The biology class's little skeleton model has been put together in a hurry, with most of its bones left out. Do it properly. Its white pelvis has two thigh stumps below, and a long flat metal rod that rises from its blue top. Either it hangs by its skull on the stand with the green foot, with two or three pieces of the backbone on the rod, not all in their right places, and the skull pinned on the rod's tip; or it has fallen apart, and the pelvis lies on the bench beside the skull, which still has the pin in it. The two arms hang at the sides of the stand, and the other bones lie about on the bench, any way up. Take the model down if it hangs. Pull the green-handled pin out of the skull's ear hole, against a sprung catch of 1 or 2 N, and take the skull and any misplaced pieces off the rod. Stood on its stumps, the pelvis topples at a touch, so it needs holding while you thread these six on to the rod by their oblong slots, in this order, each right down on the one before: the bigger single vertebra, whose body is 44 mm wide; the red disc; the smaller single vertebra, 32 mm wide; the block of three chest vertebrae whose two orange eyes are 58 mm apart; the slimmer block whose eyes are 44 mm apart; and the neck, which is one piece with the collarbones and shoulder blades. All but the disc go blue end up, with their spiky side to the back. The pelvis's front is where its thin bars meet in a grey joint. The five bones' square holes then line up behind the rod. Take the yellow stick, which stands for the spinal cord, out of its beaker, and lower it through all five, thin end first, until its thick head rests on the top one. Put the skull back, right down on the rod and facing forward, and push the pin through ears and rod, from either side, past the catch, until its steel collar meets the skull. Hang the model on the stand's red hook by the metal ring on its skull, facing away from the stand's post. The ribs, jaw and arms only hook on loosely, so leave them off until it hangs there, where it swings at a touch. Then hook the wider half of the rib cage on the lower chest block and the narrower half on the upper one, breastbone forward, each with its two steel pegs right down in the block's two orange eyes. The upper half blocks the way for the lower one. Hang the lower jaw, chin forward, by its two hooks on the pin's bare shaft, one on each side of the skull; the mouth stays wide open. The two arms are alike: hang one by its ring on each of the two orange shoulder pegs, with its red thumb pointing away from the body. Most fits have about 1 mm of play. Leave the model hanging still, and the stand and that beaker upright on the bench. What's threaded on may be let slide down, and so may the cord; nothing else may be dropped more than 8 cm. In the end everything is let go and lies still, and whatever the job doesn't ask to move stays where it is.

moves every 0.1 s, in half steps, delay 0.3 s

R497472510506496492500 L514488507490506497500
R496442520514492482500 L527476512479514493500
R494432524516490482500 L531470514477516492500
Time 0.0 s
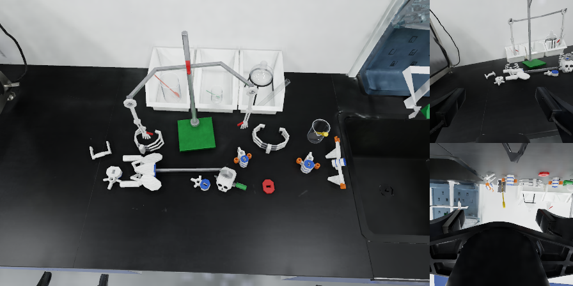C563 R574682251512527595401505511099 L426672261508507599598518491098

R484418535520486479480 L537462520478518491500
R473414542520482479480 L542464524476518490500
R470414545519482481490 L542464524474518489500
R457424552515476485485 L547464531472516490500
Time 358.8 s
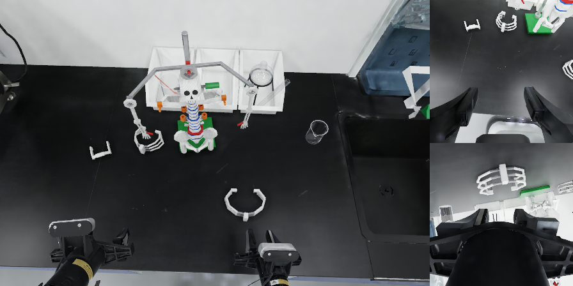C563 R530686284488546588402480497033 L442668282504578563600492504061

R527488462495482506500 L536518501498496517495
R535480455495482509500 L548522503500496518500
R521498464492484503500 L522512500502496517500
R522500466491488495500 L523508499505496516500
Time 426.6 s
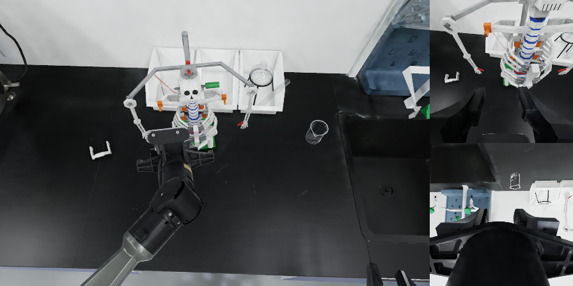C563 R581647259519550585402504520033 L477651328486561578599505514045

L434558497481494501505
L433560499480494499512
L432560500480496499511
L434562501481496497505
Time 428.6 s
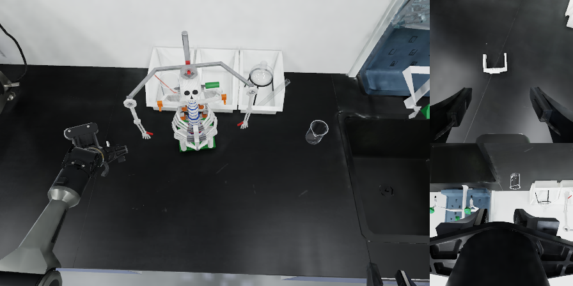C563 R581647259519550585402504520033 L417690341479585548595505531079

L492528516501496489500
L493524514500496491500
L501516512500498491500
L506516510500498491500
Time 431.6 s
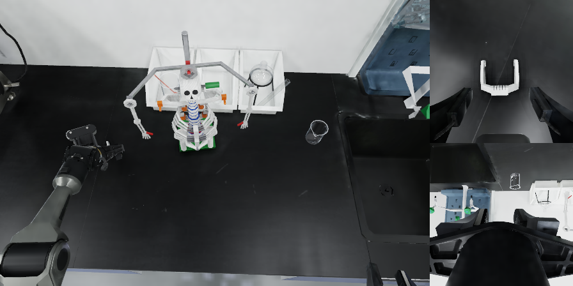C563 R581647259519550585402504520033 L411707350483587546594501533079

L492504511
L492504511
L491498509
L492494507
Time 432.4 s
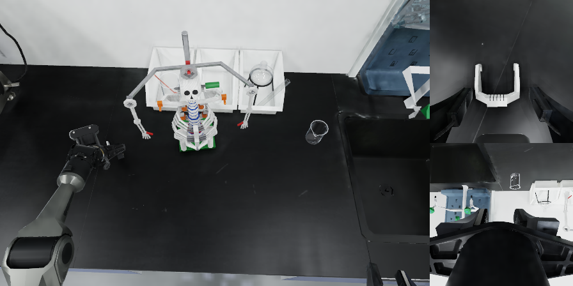C563 R581647259519550585402504520033 L411711353484587546594500533072

L497494501502498501460
L498496499500500500460
L498496499
L498496499
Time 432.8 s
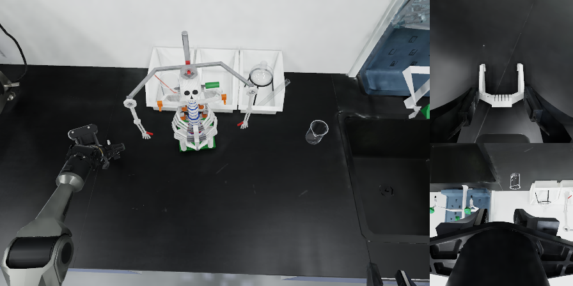C563 R581647259519550585402504520033 L410711353483587547594500534059

hold
hold
hold
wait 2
L498476499
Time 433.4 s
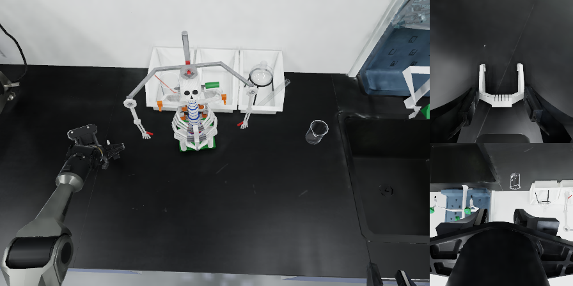C563 R581647259519550585402504520033 L410711353483587547594500534059

L497454501
L507428486
L515412472503502499490
L537410447506508497490
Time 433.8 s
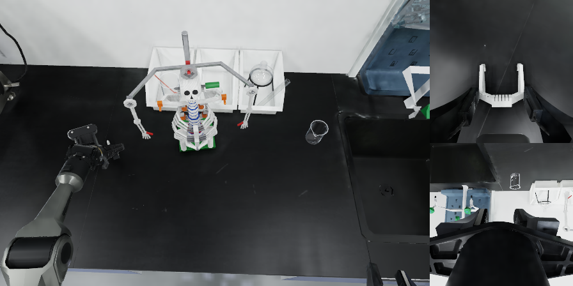C563 R581647259519550585402504520033 L410710353483587546594500533059

L560418430505514494490
L577440435505520494490
L582456451510522494490
L581466461513524493490
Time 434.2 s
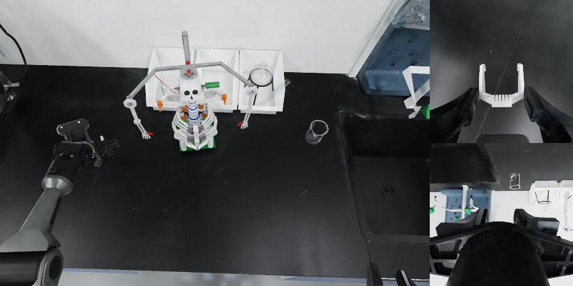C563 R581647259519550585402504520033 L412695347485586548595499532059

L557484478510518494490
L560484484510518494490
L569482484513520493490
L583478480516524491490
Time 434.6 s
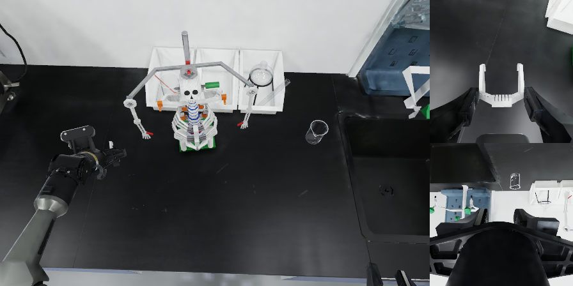C563 R581647259519550585402504520033 L423685338493584554597494522059

L565486489513518493490
L565484493515518492490
L572482493518520491490
L582478491521522491490
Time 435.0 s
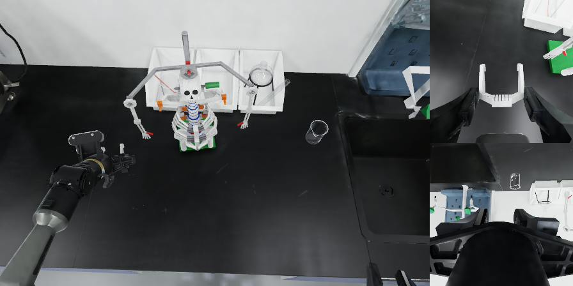C563 R581647259519550585402504520033 L433680334502580559599490511059

L588470492523522490490
L589466495526522489490
L583468496525520491490
L591460494531522489490
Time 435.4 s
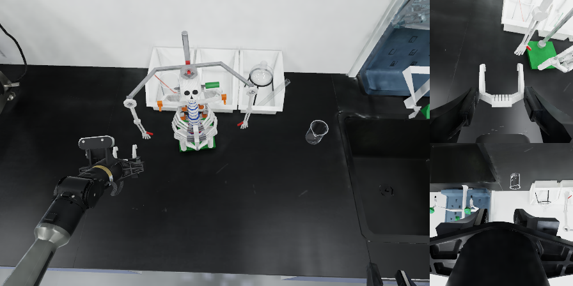C563 R581647259519550585402504520033 L443676331512575566599485499059

L599450491536524487490
L605438490541524486490
L603430489544522485490
L595424487546516486490
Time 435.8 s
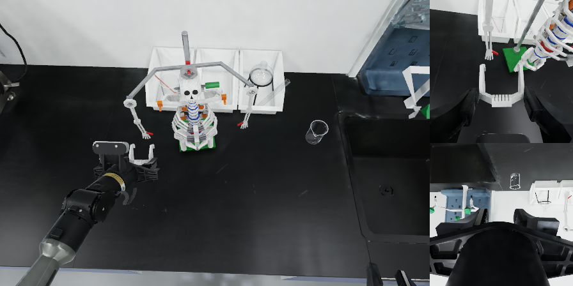C563 R581647259519550585402504520033 L456669328524564573597482484059

L587420485547512484490
L577416482549506485490
L571414481549502485490
L556412480549494488490
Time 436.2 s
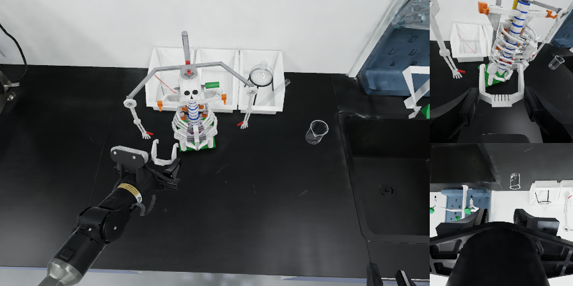C563 R581647259519550585402504520033 L473657323539544581592482466059

L544412480549488488490
L526420480548478491490
L516428479544472494490
L502444483538464500490
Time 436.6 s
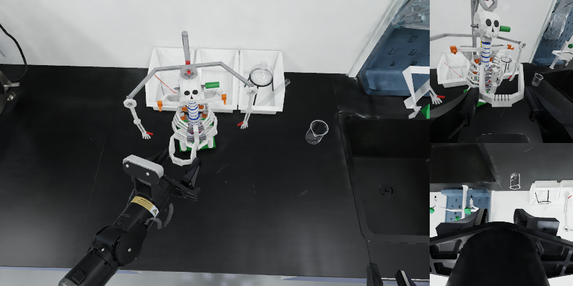C563 R581647259519550585402504520033 L485642318545519587589485457059

L493458487532458503490
L492476498525452509490
L496492507519450512490
L508516531511450517490
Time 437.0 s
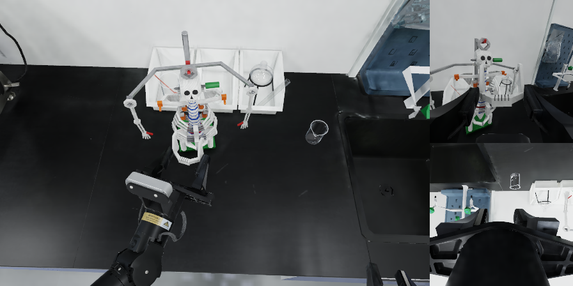C563 R581647259519550585402504520033 L488629313534496594593489466059

L521530550508452520490
L529540569506462519490
L533542579507472517490
L531538578508480515490
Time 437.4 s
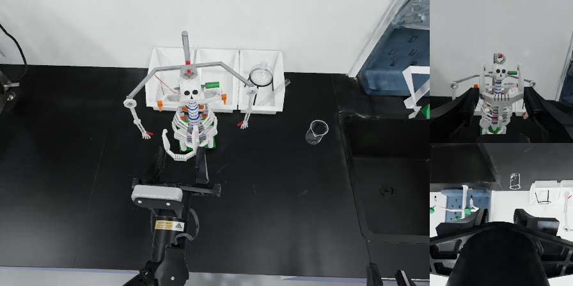C563 R581647259519550585402504520033 L486624315507487599599493492059

L523530573508488515490
L517522563507494513490
L513514552507498513490
L516508538507500513490
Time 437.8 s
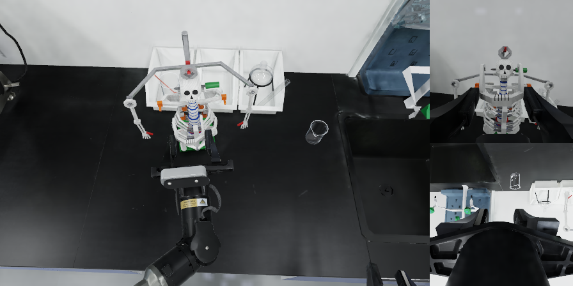C563 R581647259519550585402504520033 L489630326492487599600497508059

L519504533507504513490
L521502529507504513490
L522500527507506513490
L521498525507506513490
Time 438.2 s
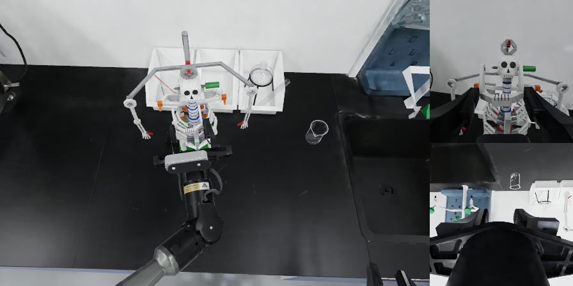C563 R581647259519550585402504520033 L488633334487487598599497513059

L521498520507506513490
L521498520507506513490
L521498520507506513490
L521498520506504514490
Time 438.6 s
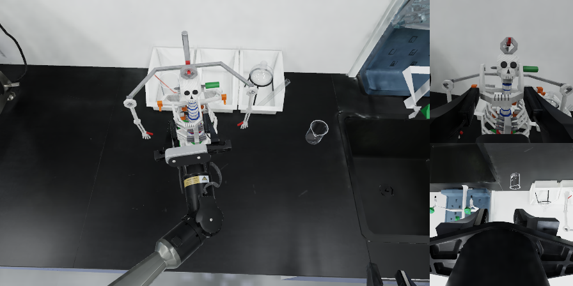C563 R581647259519550585402504520033 L488633337487487598599497513059

L519498515506504514490
L520498508507506513490
L520498506505506512490
L520498506505506512490
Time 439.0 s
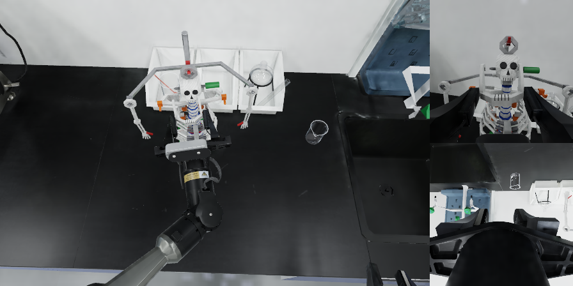C563 R581647259519550585402504520033 L488633340487486598599497513059

L520498506507504513490
L516498504506504510490
L512498504505502507490
L506496501
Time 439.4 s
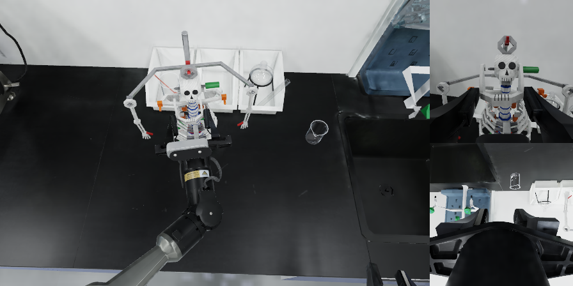C563 R581647259519550585402504520033 L488634340488486598599499512059

hold
hold
hold
hold
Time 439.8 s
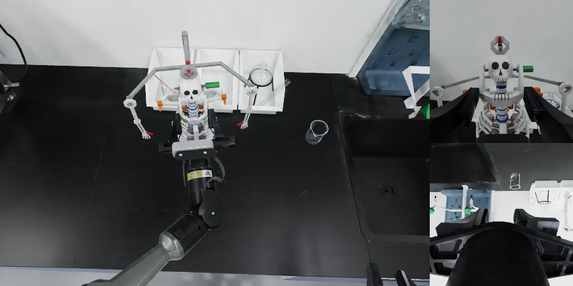C563 R581647259519550585402504520033 L490634341490483598599503510059

L497498505
L496498512
L497500510
L497502510499500497490
L498502508
L499502506
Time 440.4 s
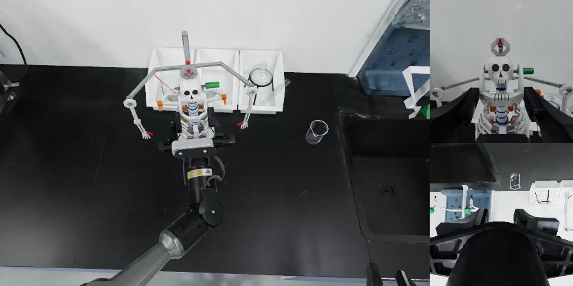C563 R581647259519550585402504520033 L490633342490483598599502511059

L498502504
hold
hold
hold
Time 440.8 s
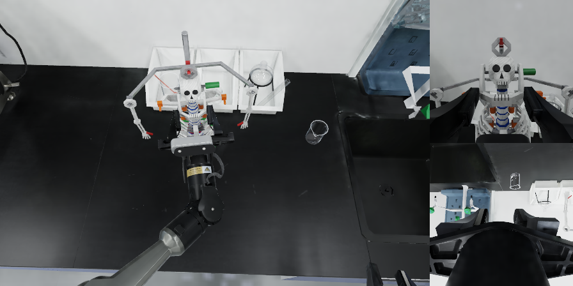C563 R581647259519550585402504520033 L490633343489482598599502511059

L499504506
L498506512498498499490
L498504517
L498502517497498501490
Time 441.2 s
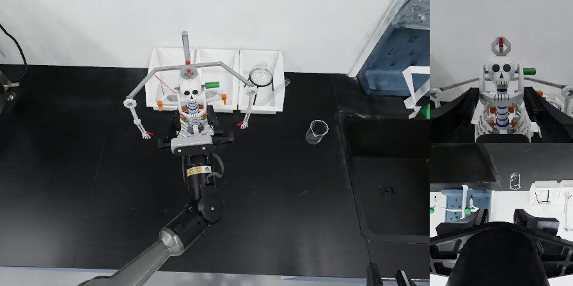C563 R581647259519550585402504520033 L490633343490483598599502511059

L496502516
L496502516
L496502516
L496502516
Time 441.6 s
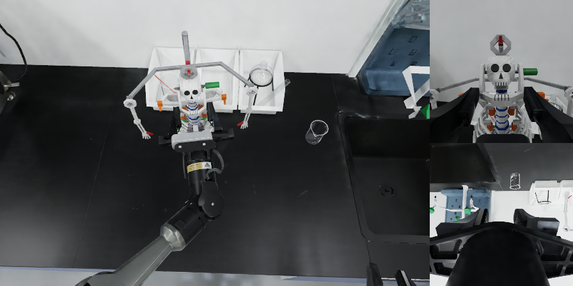C563 R581647259519550585402504520033 L490633345489483598599502511059

L496502516
L497500514
L497500514
L497500514
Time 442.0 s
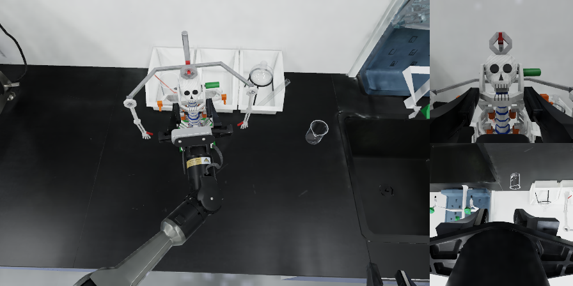C563 R581647259519550585402504520033 L489634348489483598599503512059

L497500514
L495498513
L498494508
L501492503501502498490
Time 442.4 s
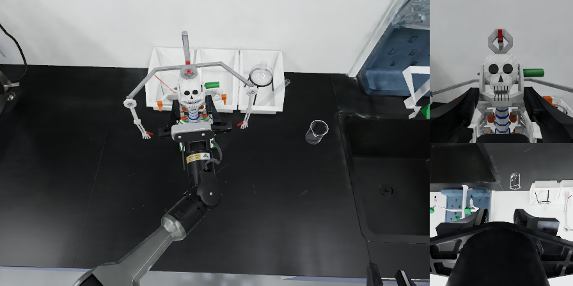C563 R581647259519550585402504520033 L489634351489483598599503512059

L500494500
L498494499
L498494499
L499494497
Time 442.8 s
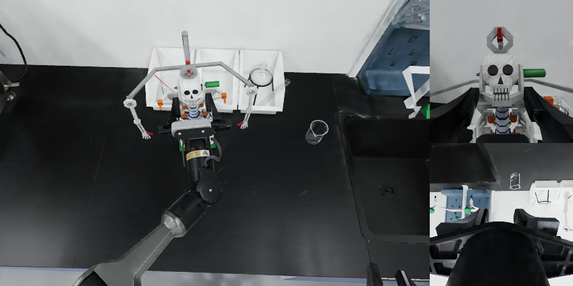C563 R581647259519550585402504520033 L489634352489484598599503511059

L499494497
L498494499
L499496497
L499496497
L499496497
L499494497
L498496499
L498496499
hold
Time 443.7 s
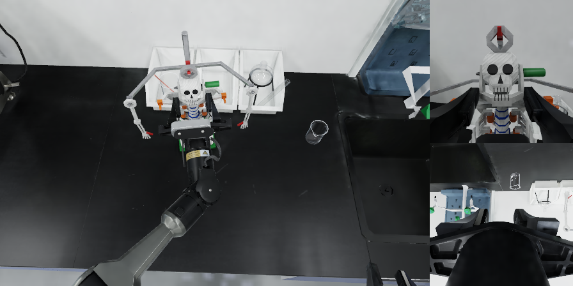C563 R581647259519550585402504520033 L489634352490484598599502511059

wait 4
L497500501500498500490
L495502502505496498490
L492506503512496499490
L492510503509496500490
L496518503506496501490
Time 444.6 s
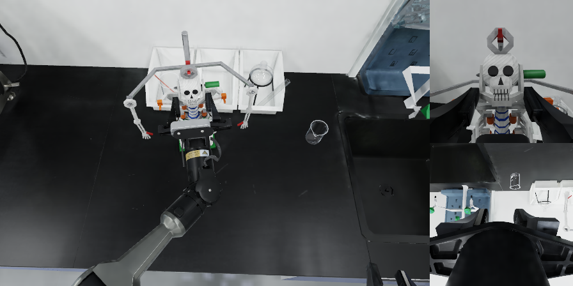C563 R581647259519550585402504520033 L489634352490483598599502511059

L496522503
L495526504
L500524504500498500490
L502520505497500501490
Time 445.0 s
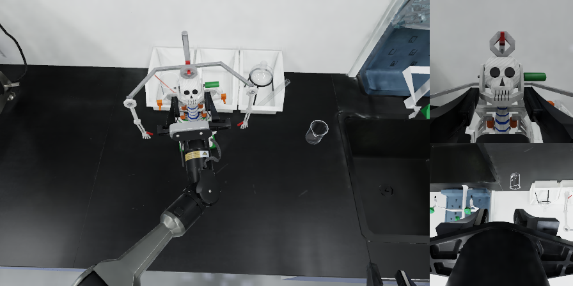C563 R581647259519550585402504520033 L488633352490479597599501511059

L502516505
L502516505
L500516504
L500516504
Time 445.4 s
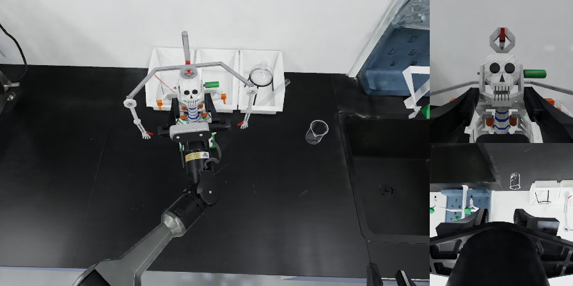C563 R581647259519550585402504520033 L488634352490478597599500511059

L500516504
L501514503
L501512503
L501508503
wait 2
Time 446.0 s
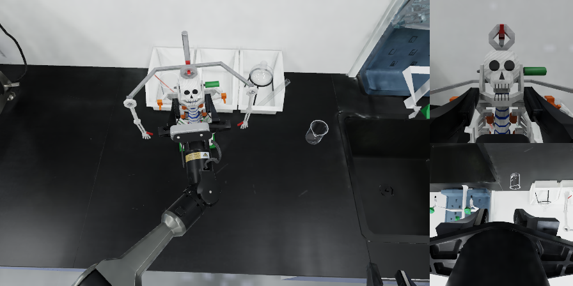C563 R581647259519550585402504520033 L489636353490479597599501511059

hold
L498500499501498498516
L498500499501498498516
L500500500501500498513
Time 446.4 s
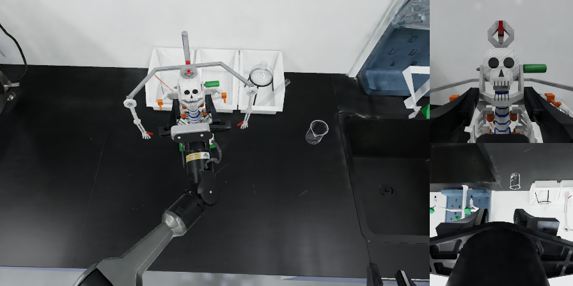C563 R581647259519550585402504520033 L489636353490479597599501511059

L499496497
L499494497
L499494497
L499494497
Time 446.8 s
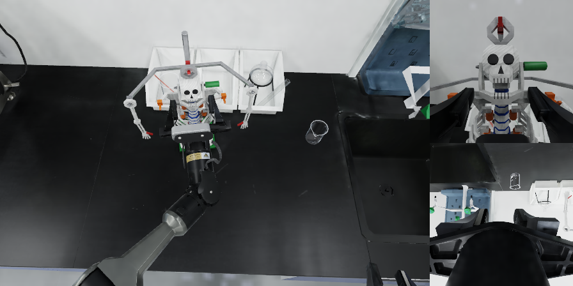C563 R581647259519550585402504520033 L489637353490480597599502511073

L498494499
L498496499
L498496499
L498496499
L498496499
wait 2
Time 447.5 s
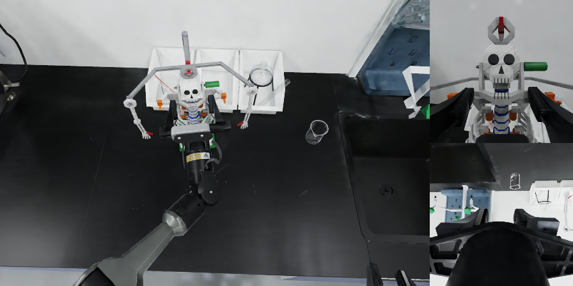C563 R581647259519550585402504520033 L489637353490480597599501511073

hold
hold
hold
hold
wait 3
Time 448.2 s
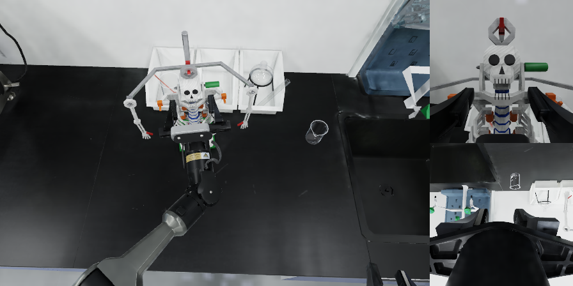C563 R581647259519550585402504520033 L489637353490480597599501511073

L507506474
L513512450
L511518431498502499500
L517524421
L488522433497504501488
L455518449499502502488
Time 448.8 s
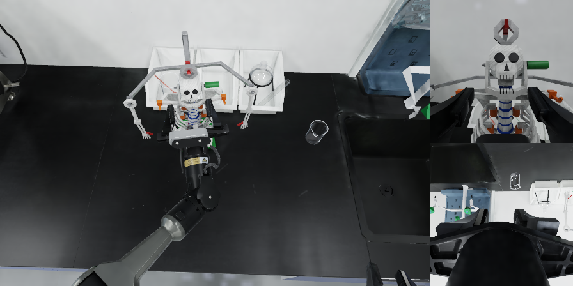C563 R581647259519550585402504520033 L488638349488480597599501512073

L445514467499500502493
L431512482500498500489
L422514489500498500490
L424516494500498500495
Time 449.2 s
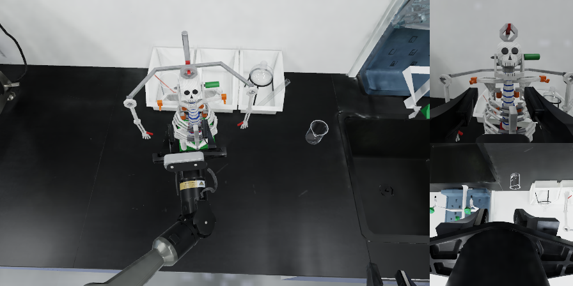C563 R581647259519550585402504520033 L485640337491482598600502509062

L423518500498498499494
L423522505497498501495
L427524509
L455522508
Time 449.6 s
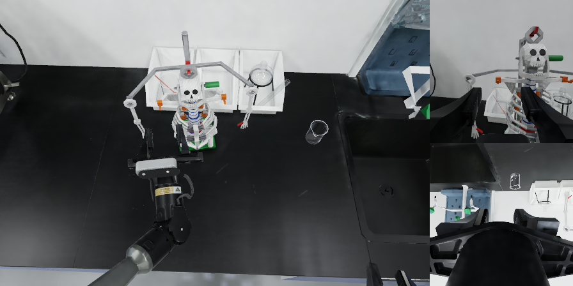C563 R581647259519550585402504520033 L471640335490481598599501510051

L465522515
L469522520496498500500
L468522522494498499500
L466522521494496499500
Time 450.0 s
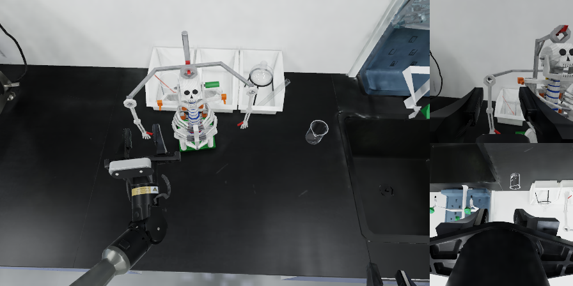C563 R581647259519550585402504520033 L460640335490481598599501510047

L473520517496496500500
L481520519
L487518520
L489516521
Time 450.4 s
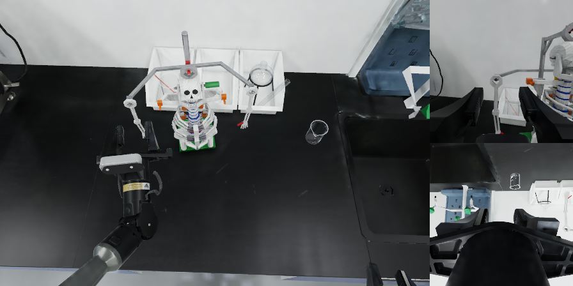C563 R581647259519550585402504520033 L455640337490482598599500510047

L490516524
L490516527
L494518524
L497522519
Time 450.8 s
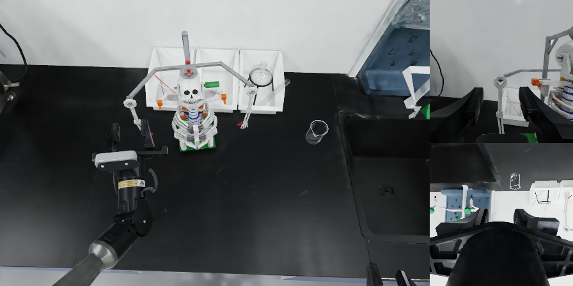C563 R581647259519550585402504520033 L453640339490482598599501510047

L499526515
L500524513
L500524513
L498524512
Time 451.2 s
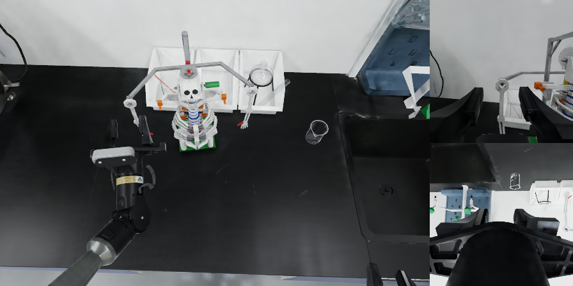C563 R581647259519550585402504520033 L452639340490482598600501510047

L497520510
L495510504
L495502502
L494498499
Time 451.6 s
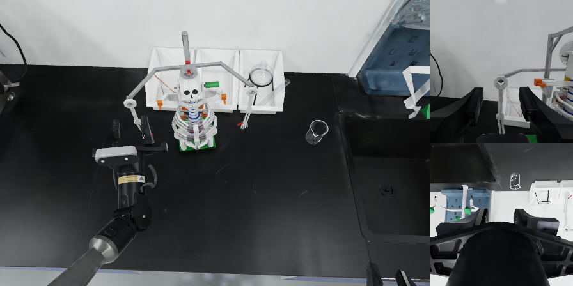C563 R581647259519550585402504520033 L453641342491483598600501510047

L496496500
hold
hold
hold
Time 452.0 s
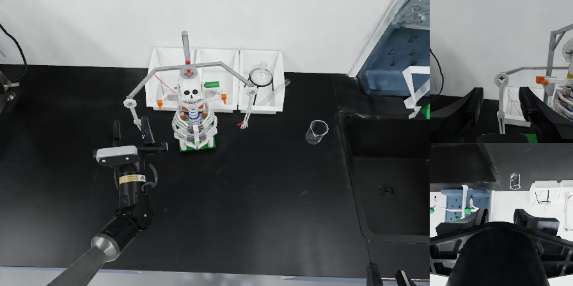C563 R581647259519550585402504520033 L452642342489484598599501511047

hold
L499498520
L498496533
L497496539
L499500531
L502500526
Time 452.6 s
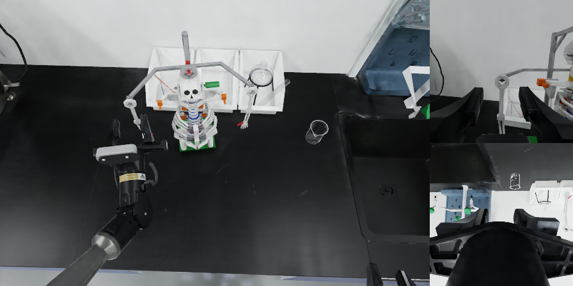C563 R581647259519550585402504520033 L452642343489483598599500512047

L504498522
L505496521498504504500
L506496519500504504500
L505496516500504504500
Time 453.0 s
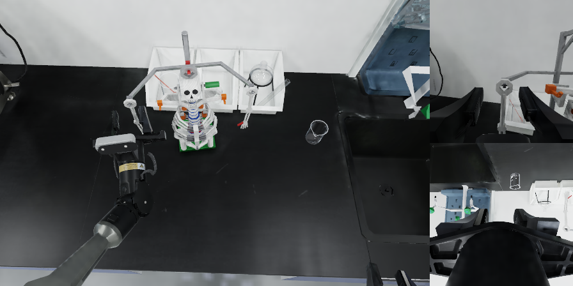C563 R581647259519550585402504520033 L450641349487483598599498513047

L507494517500504504500
L507492517
L506494510
L507494504
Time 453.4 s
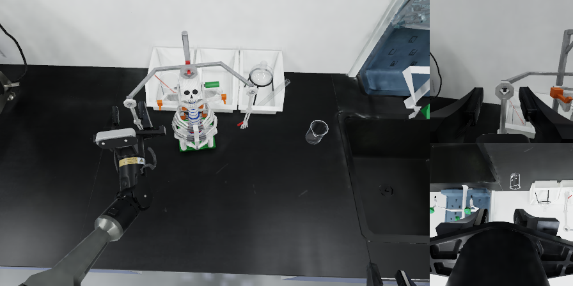C563 R581647259519550585402504520033 L450641352487483598599499513047

L506494501
L507494499
L507494499
L507494499
